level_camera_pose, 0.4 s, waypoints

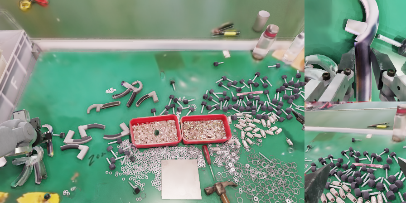R 544 686 422, -35 28 90, 93 0 36, 88. L -444 887 382, -12 93 35, 95 0 30, 21. Camera 904, 0 84 55, 100 0 0
R636672355465528590593500536088 L389722346488593535595500530021

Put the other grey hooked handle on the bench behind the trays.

L391707350490593536596500527000
